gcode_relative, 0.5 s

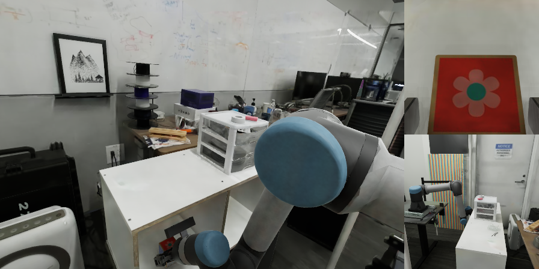R 678 282 38, 68 0 -73, 0 -100 0, 80. Camera 250 544 654, 72 -60 -34, -61 -78 8

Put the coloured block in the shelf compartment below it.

G91 G1 X-91.7 Y-0.1 Z54.6 A-0.1 B4.4 C-0.1 S79.7
